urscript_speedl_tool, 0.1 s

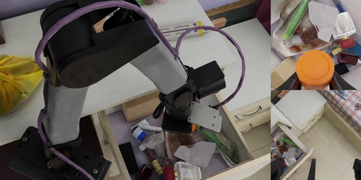R 415 401 255, 19 88 44, 91 1 -41, 90. L 123 747 301, 19 98 1, -24 6 -97, 33. Camera 716, 1 88 47, 100 -1 0

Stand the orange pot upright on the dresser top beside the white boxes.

speedl(in_tool([0.000, 0.000, 0.000, 0.00, 0.00, 0.00]), a=5) # right
rq_move(0) # right
speedl(in_tool([0.047, -0.065, -0.089, 0.25, 0.51, -0.37]), a=5) # left
rq_move(174) # left
